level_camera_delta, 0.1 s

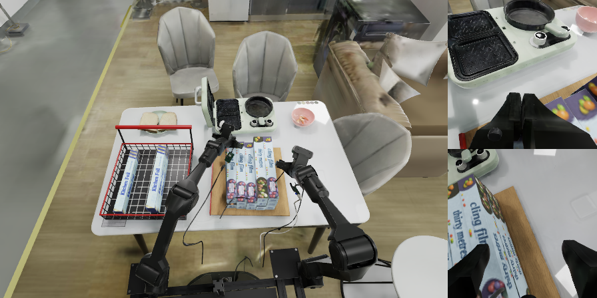R 274 859 492, 6 80 60, 93 17 -33, 84. L 32 939 713, 38 61 70, 89 -3 -46, 0. Camera 1055, -1 82 57, 100 1 0

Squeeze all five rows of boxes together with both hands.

R500500500500500500499 L490485508505499500500
